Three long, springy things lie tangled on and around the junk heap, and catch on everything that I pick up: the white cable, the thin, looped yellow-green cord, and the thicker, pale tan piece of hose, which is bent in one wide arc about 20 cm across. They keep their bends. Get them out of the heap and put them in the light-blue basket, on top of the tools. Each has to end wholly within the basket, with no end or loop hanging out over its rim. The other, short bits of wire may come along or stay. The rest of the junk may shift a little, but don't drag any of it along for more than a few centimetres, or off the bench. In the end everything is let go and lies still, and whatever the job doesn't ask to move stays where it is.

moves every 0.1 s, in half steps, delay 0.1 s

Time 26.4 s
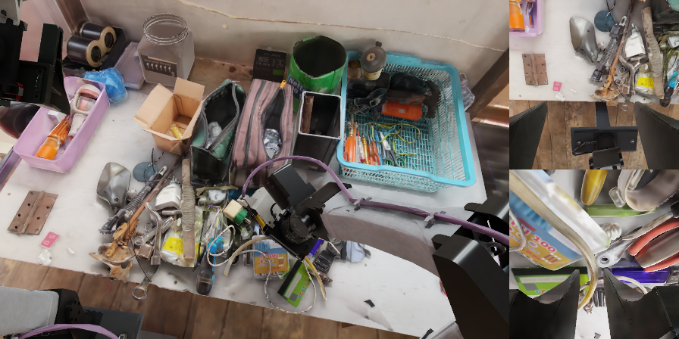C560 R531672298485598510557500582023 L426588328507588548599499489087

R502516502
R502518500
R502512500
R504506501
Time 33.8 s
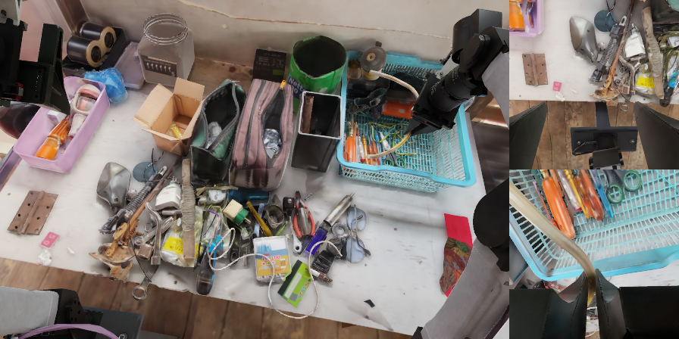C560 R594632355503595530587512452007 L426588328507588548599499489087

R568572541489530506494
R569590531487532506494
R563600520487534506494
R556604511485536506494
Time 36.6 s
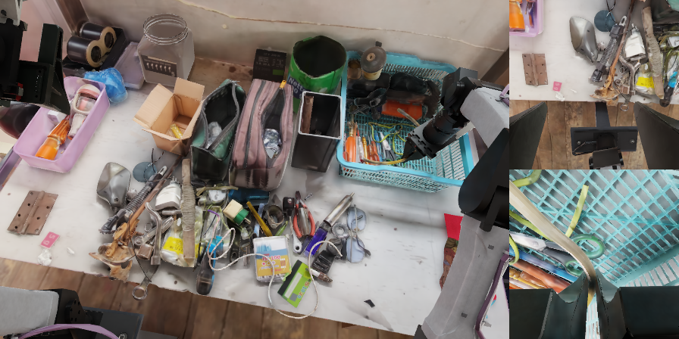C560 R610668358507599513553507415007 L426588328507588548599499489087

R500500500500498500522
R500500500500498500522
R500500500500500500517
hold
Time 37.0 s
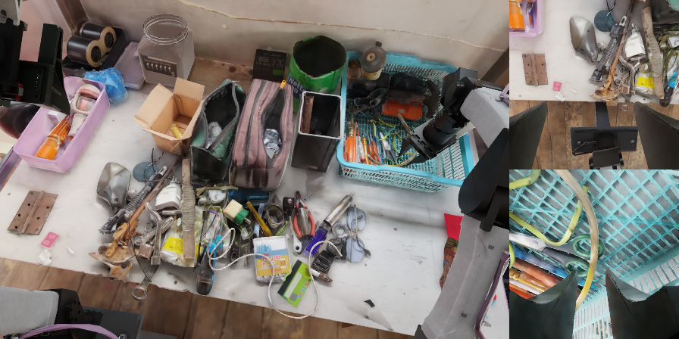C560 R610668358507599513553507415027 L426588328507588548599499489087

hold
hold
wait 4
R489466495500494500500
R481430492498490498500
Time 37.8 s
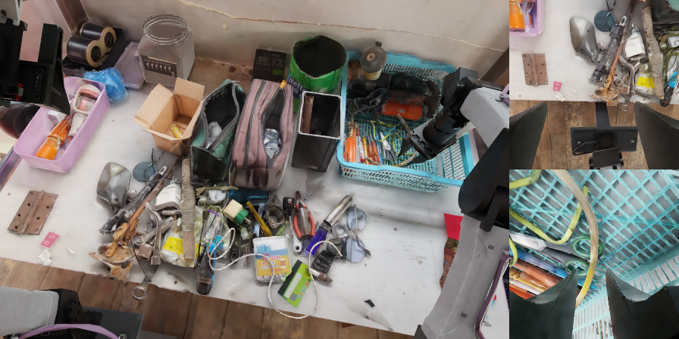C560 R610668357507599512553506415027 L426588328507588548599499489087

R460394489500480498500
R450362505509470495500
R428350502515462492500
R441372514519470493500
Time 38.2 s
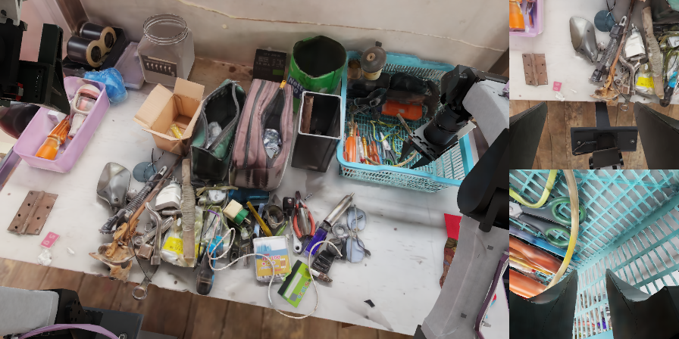C560 R603659350504600501560498420027 L426588328507588548599499489087

R436376503519470493500
R437400482511472494500
R433410469509472495500
R426418460508472497500
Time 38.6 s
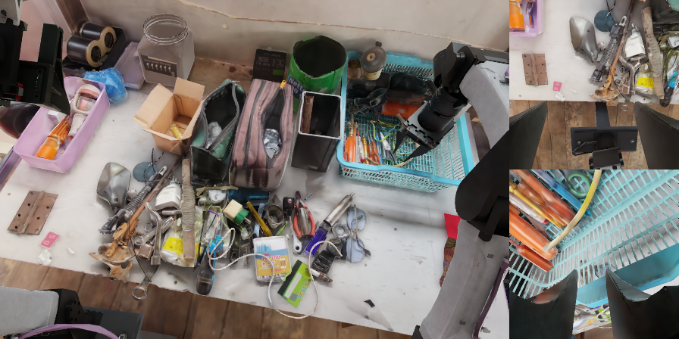C560 R594647348506600505570500429027 L426588328507588548599499489087

R425430452506472497500
R426442447506474497500
R428448445506474497500
R428454447506474499500
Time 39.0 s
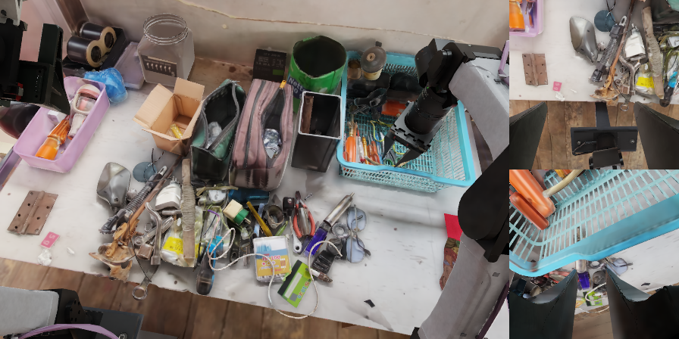C560 R582642339505600503579497438027 L426588328507588548599499489087

R428458447508474499500
R430464447508476499500
R430468443508476499495
R432474443506476501495
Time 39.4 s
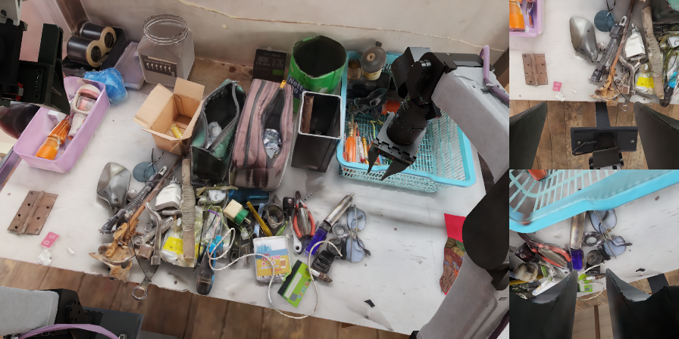C560 R572640329505600502586496448026 L426588328507588548599499489087

R434476442506476501500
R434480442506478501500
R431482441506478503500
R431484441506478503500
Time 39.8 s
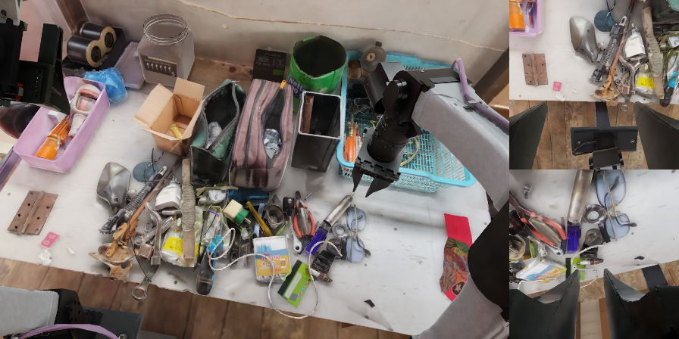C560 R562641319506600500592495460023 L426588328507588548599499489087

R432488443506480503500
R431492441507482505500
R431494441507482505500
R431494439505482505500
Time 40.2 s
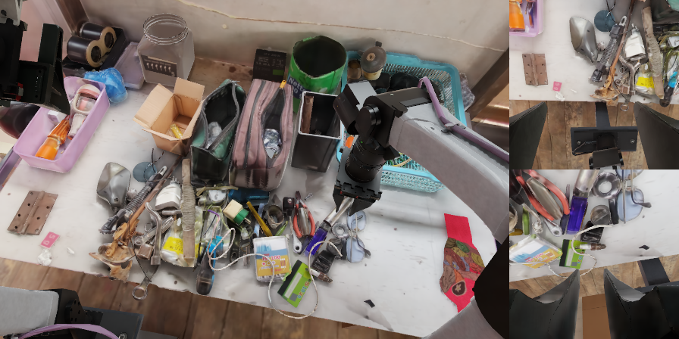C560 R552643308506600499596494471023 L426588328507588548599499489087

R431496441505482505500
R431498441505484507500
R431502439505484507500
R431502439503486510500
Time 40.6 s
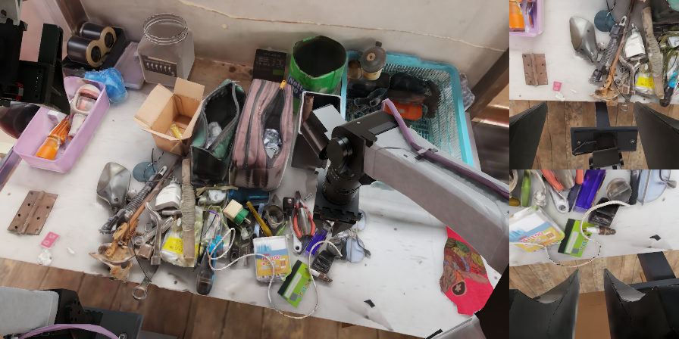C560 R542646298507600499598493483023 L426588328507588548599499489087

R431504437503486510500
R429506439501486510500
R429510437501484510500
R429512437500486512500
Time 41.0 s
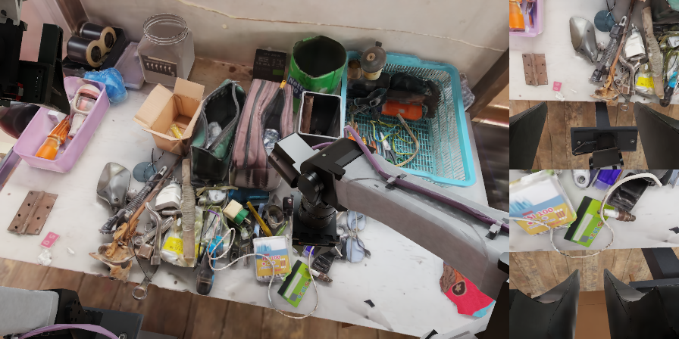C560 R532650289507600500600493493023 L426588328507588548599499489087

R433522438497486510500
R440524444497488510500
R449526448497488506500
R459526453495490505500
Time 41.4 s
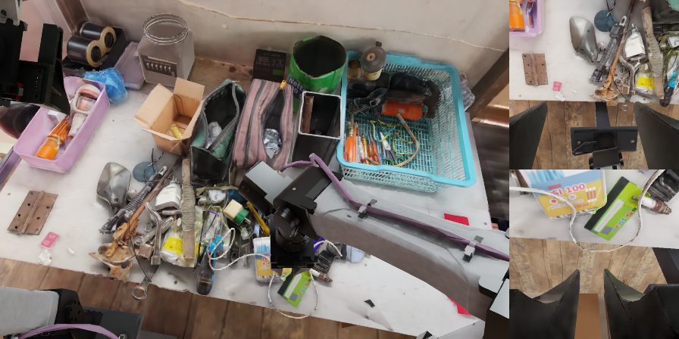C560 R523654281504600501600496502023 L426588328507588548599499489087

R469518466495494505500
R476516475495496505500
R481518480497496504500
R483520478497494504500
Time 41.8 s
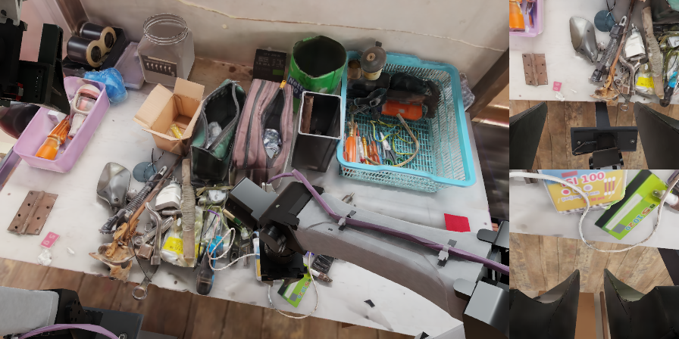C560 R520658279503600500600497505023 L426588328507588548599499489087

R485518478495494505500
R483514480495496505500
R483514482497496504500
R483514480497494504500
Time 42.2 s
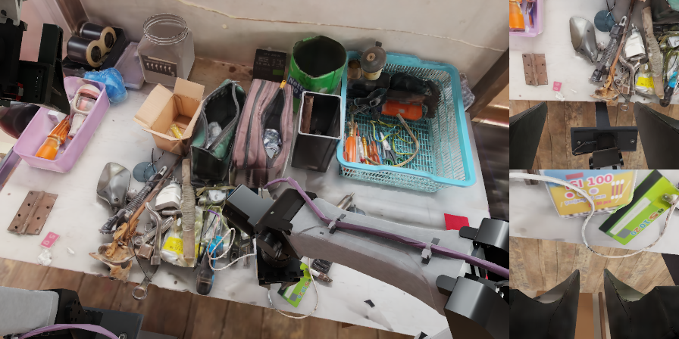C560 R520661278503600500600497506023 L426588328507588548599499489087

R485512480497494504500
R487506482497496504500
R490502483497496504500
R488498485497498504500
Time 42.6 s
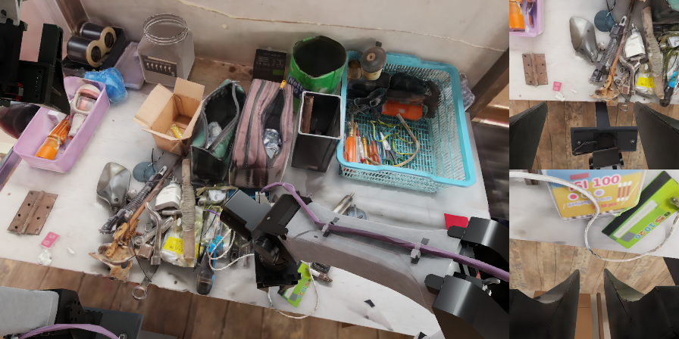C560 R519663277503600500600497507023 L426588328507588548599499489087

R488498485497498504500
R488498485497498504500
R488498485497498504500
R490498489
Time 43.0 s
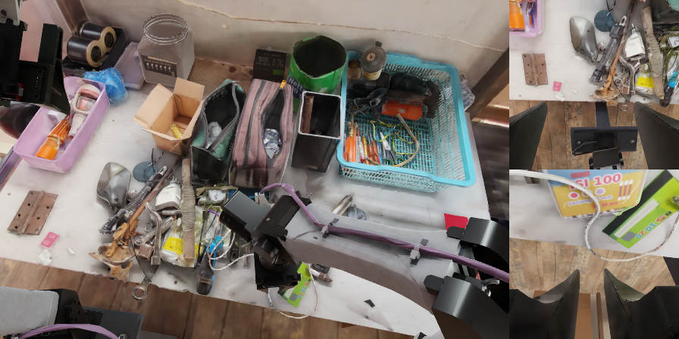C560 R519663276503600499600498508023 L426588328507588548599499489087

R493498493
R496498499
R498498500
hold
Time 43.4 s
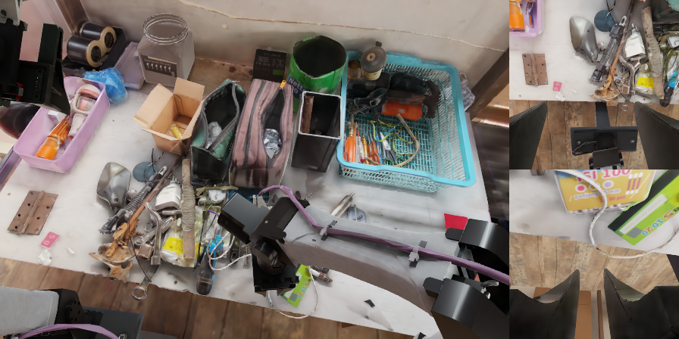C560 R518663275502600498600499508023 L426588328507588548599499489087

hold
R498522502
R499540504
R504542501
R510540497495498495500
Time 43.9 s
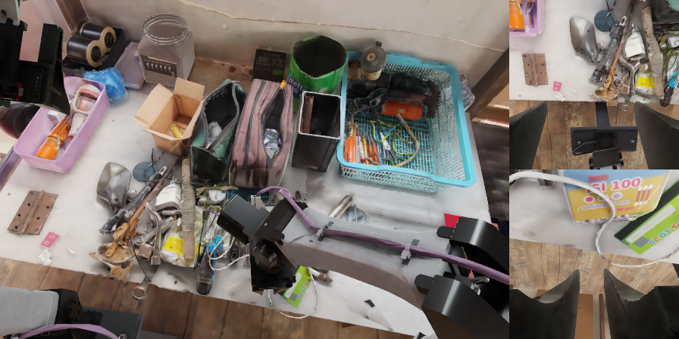C560 R517668276500600499600500508023 L426588328507588548599499489087

R506536499
R506534501
R508530499
R508524501
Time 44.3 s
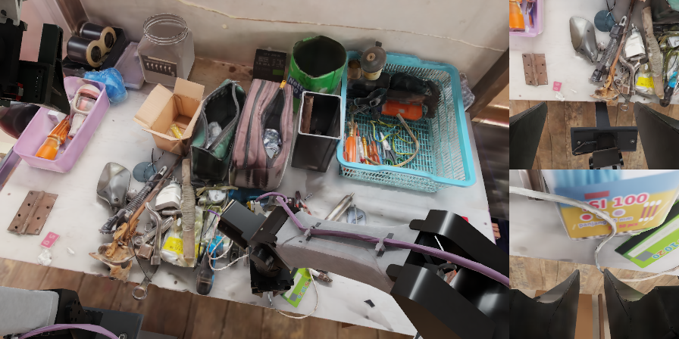C560 R517673276501600499600499508023 L426588328507588548599499489087

R506522501
R506522501
R508522501
R508522501
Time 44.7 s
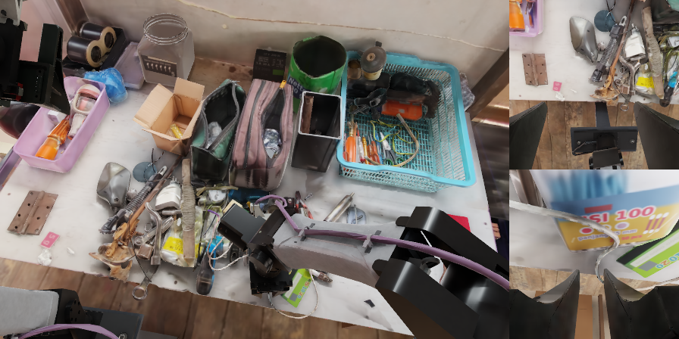C560 R517676276500600499600500508023 L426588328507588548599499489087

R508516501
R508510501
R506506501
R506504501
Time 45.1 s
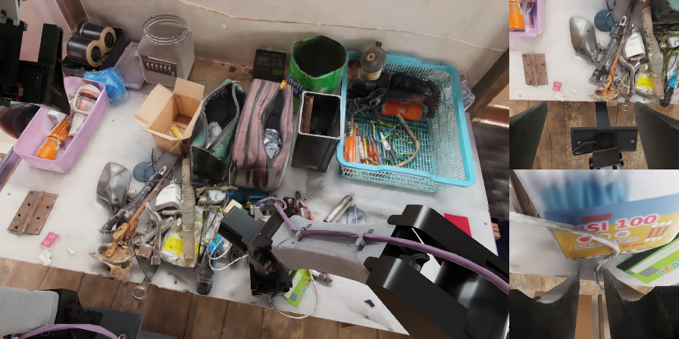C560 R517678276501600498600499508023 L426588328507588548599499489087

R506504501
R506504501
R504504501
R504504501
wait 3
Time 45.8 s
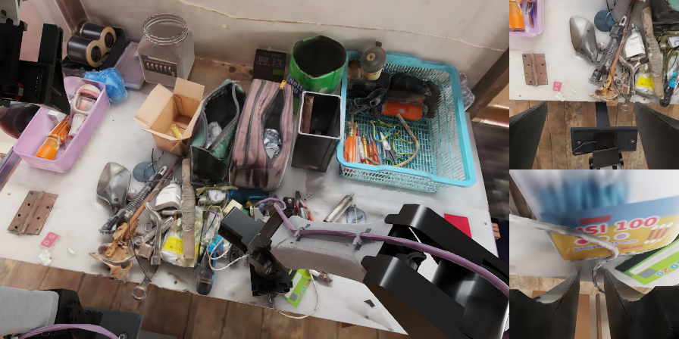C560 R517678276502600498600499509023 L426588328507588548599499489087

R500500500500500500476
R500500500500500500476
R500500500500500500491
hold
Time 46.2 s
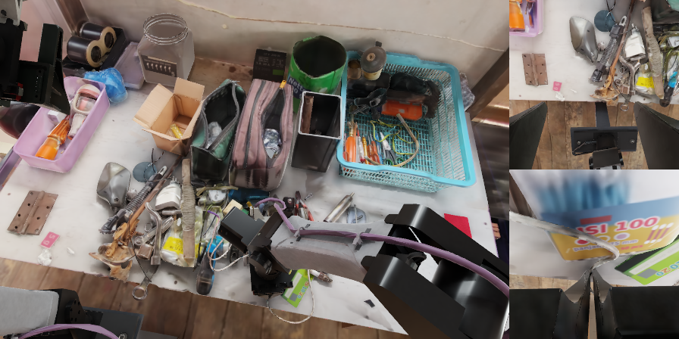C560 R517678276502600498600499510003 L426588328507588548599499489087

hold
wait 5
R500482502
R500464502502500502498
R497448504
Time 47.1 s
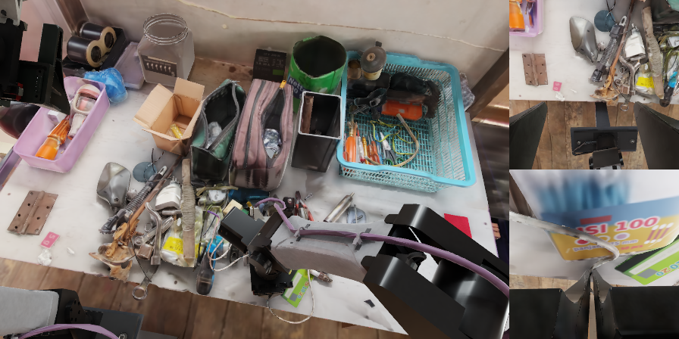C560 R519678275503600497599497510003 L426588328507588548599499489087

R487434512508502511498
R479414521510502517498
R477400523511502519498
R475390528513502518498
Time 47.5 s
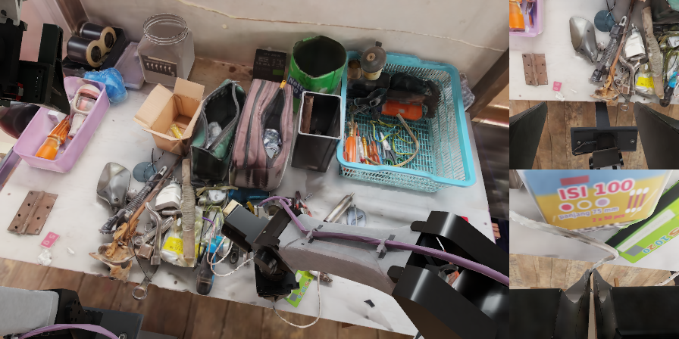C560 R520669274503600496600497509003 L426588328507588548599499489087

R472386532515500520498
R472386534515500520498
R476388533513500520498
R478388531513502518498
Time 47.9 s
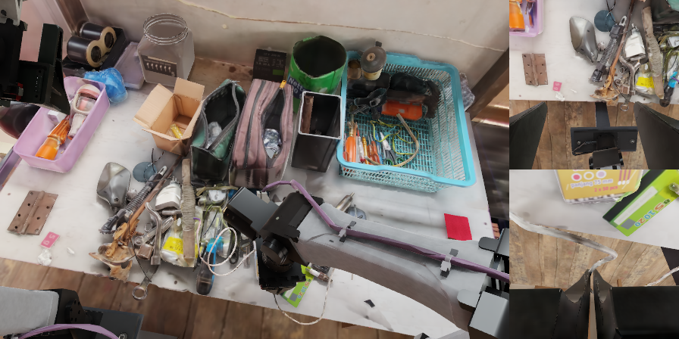C560 R519655276498600500600502509003 L426588328507588548599499489087

R480386529513502518498
R479384527515500520498
R481384527515500520498
R483382524515500520498
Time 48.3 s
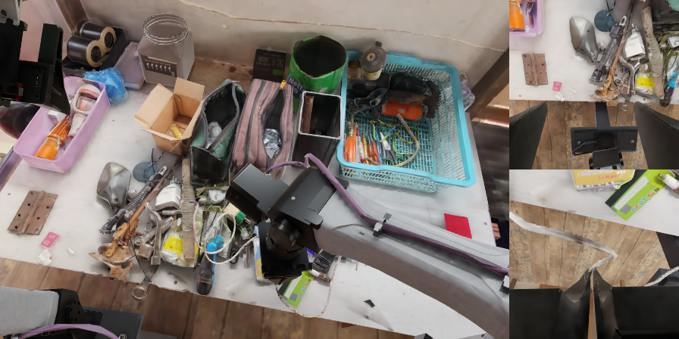C560 R518641278495600502599505509003 L426588328507588548599499489087

R485382522515500520498
R487384520515502520498
R488382518513502520498
R490412513512502517498
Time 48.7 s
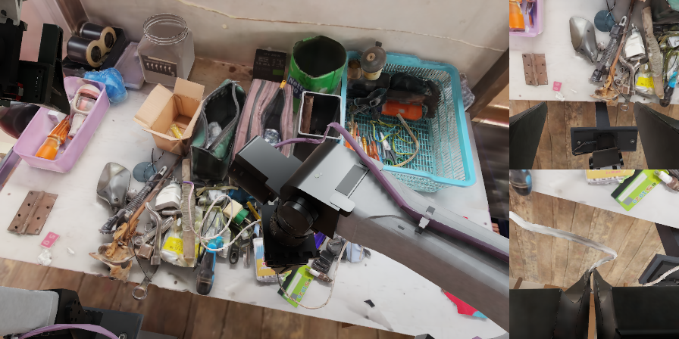C560 R517627280490599505599510509003 L426588328507588548599499489087

R491440511510500515498
R497462506508500511498
R499466504507500509498
R499466504507500509498
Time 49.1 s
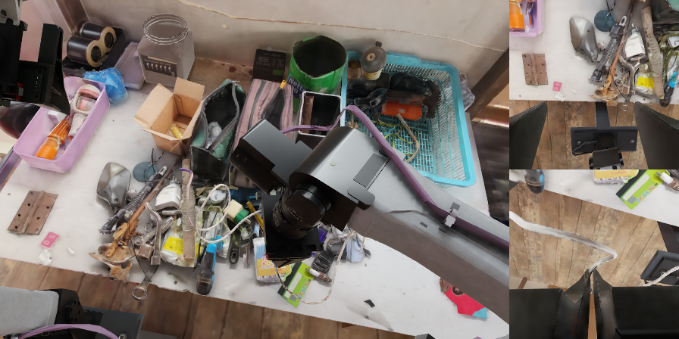C560 R516623281488599506599512509003 L426588328507588548599498489087

R499466506507500509498
R499470506507500509498
R499480504505500505498
R500492500
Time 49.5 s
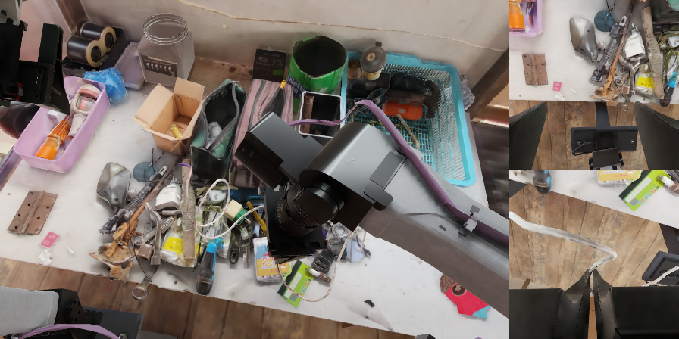C560 R516619281484598509598516509003 L426588328507588548599498489087

hold
hold
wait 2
R517498510502498498498
R535496521504494497498
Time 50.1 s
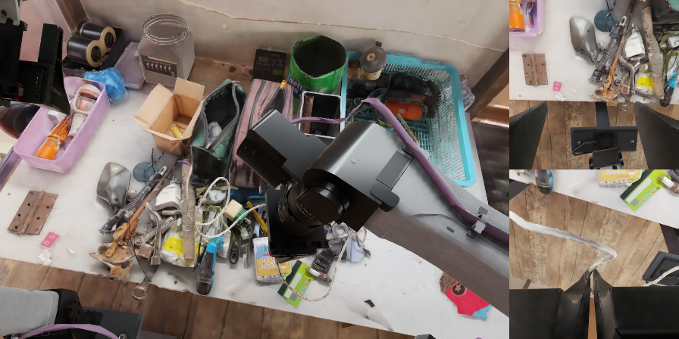C560 R517619281484598509598515510003 L426588328507588548599498489087

R556498539510486497498
R565498548513478494498
R571504547515472492498
R571512551515468488498
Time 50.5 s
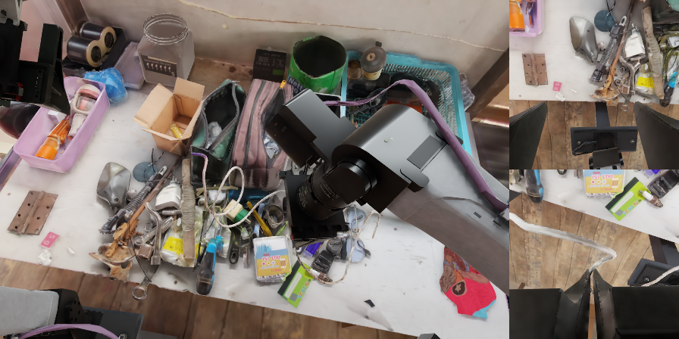C560 R526617289483598513598515515003 L426588328507588548599498489087

R574518555514468486498
R574522555514466484498
R574522557514466482498
R574520559514466482498
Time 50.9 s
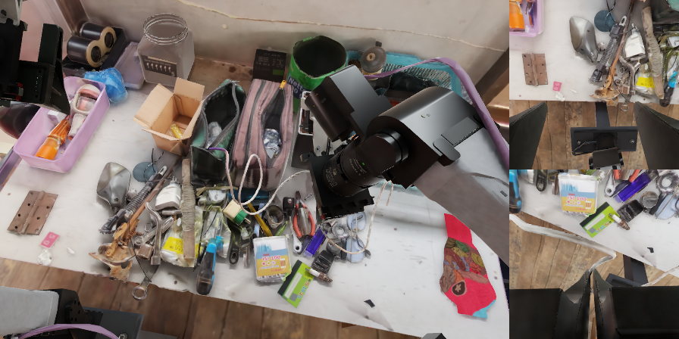C560 R536617299484597519595510529003 L426588328507588548599498489087

R573518559514468482498
R569518561512468482498
R567518564512468482498
R564516568510470483498
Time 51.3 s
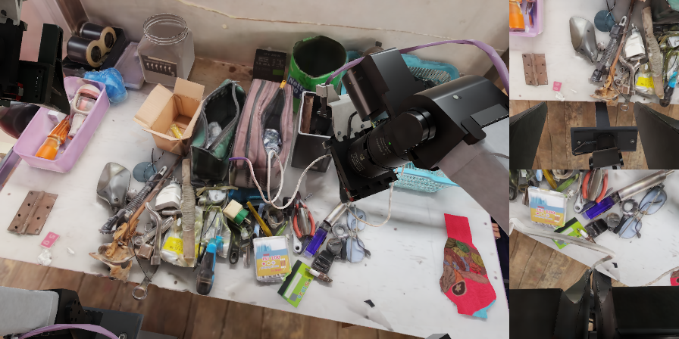C560 R547617309486596526591502542003 L426588328507588548599498489087

R560512573510470483498
R557506577512470484498
R557504577512470486498
R557504575510472487498
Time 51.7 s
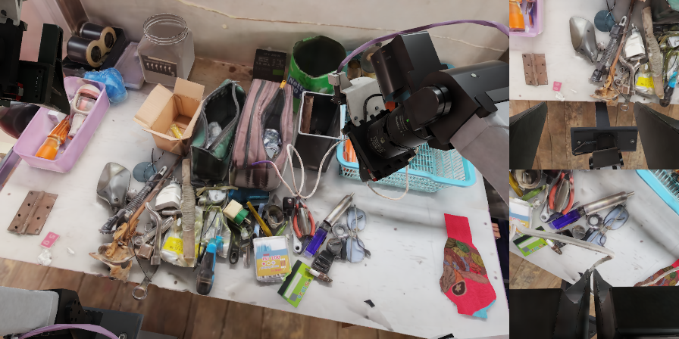C560 R557616320489594531585493552003 L426588328507588548599498489087

R555506575508472487498
R551506576507472489498
R549508576507474491498
R549508576507474491498
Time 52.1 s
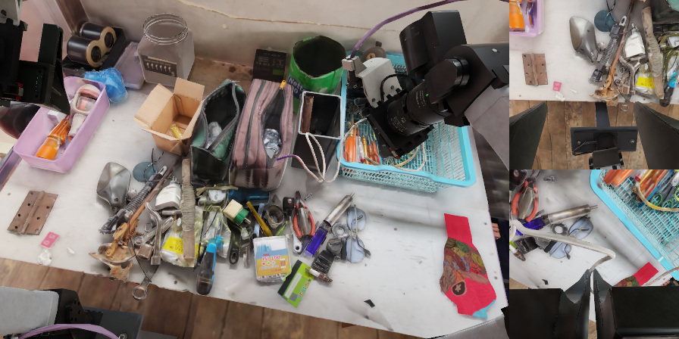C560 R567615332491593535578485560003 L426588328507588548599498489087

R548508574507474491498
R548512574505476493498
R549514576505476493498
R549518576503476494498
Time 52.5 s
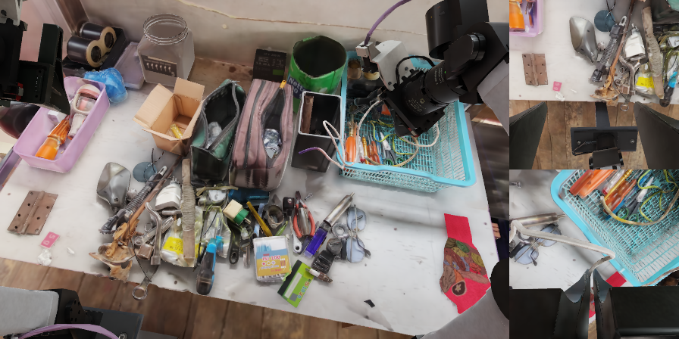C560 R577614344491592539572478566003 L426588328507588548599498489087

R548524572501478494498
R548530570501478494498
R548534568499480494498
R549542566499480494498
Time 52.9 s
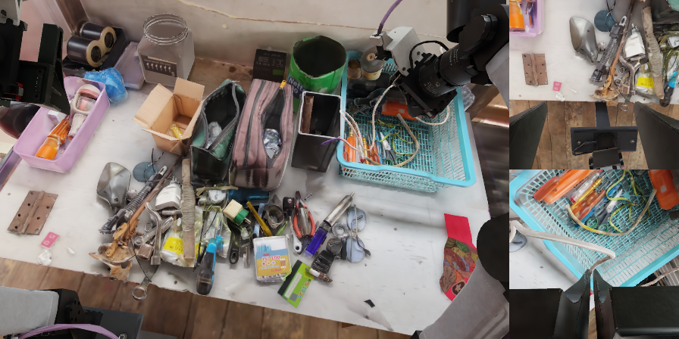C560 R586615355492591542565473571003 L426588328507588548599498489087

R549552564499480494498
R546556560497482496498
R544566559497482496498
R542574555497484496498
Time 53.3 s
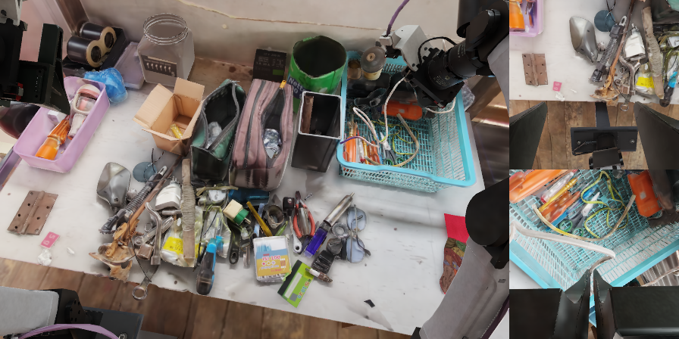C560 R595620365492590542558470576003 L426588328507588548599498489087

R541580551497484496498
R538588545497484496498
R536594540498484498498
R533598532498486498498
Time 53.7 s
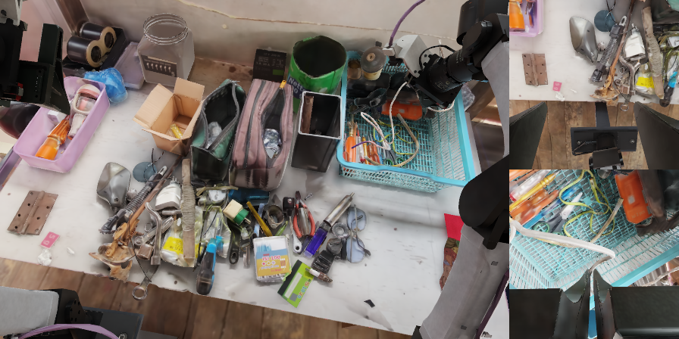C560 R603629373493589544552465578003 L426588328507588548599498489087

R527614519492486499498
R521632509486486500498
R519640504484486500498
R516642500486488500498
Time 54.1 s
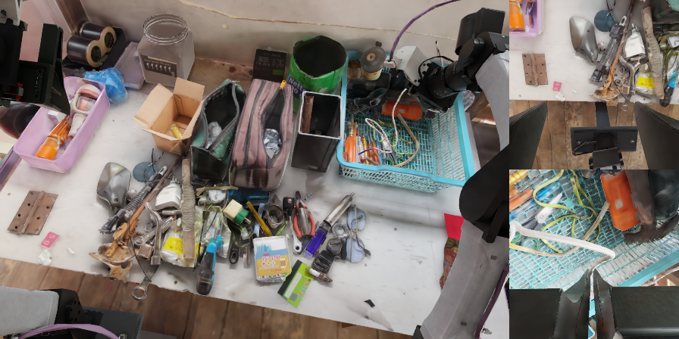C560 R608640378493588546546462580003 L426588328507588548599498489087

R511632494486490502498
R507622489486490502498
R504610487486492502498
R500590484486494504498
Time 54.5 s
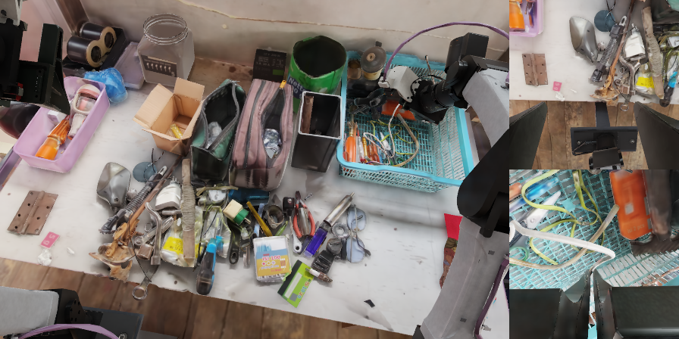C560 R612652380493589545542461582003 L426588328507588548599498489087

R498584482486496504498
R496580484489496506498
R496584482489498506498
R495586480487498506498
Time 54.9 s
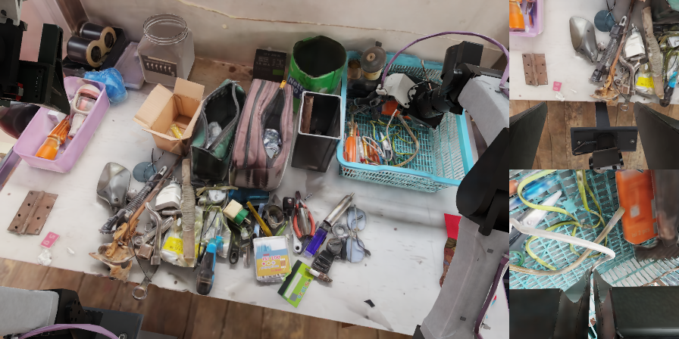C560 R612655380493589545540461583003 L426588328507588548599498489087

R493582479485498506498
R493578481487498506498
R495576480487498506498
R495576480487498506498
